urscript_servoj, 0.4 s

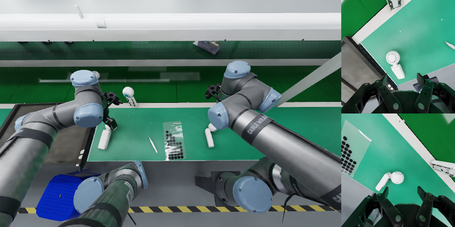R joints -61 -79 -126 -76 87 -14, 354 -272 135, -13 -13 -98, 68 -73 1, 87. L joints -69 -73 -132 -71 103 52, 306 347 131, -18 17 -97, -52 -85 -5, 88. Camera 70 3 748, 44 0 -90, 0 -100 0
servoj([-1.0602, -1.3729, -2.1963, -1.3240, 1.5230, -0.2373]) # right
rq_move(1) # right
servoj([-1.1957, -1.2681, -2.3106, -1.2408, 1.7968, 0.9063]) # left
rq_move(0) # left

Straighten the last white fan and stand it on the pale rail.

servoj([-0.8596, -1.2682, -2.3989, -1.1672, 1.3938, -0.7454]) # right
rq_move(0) # right
servoj([-0.9816, -1.2719, -2.3726, -1.2482, 1.7812, 0.8075]) # left
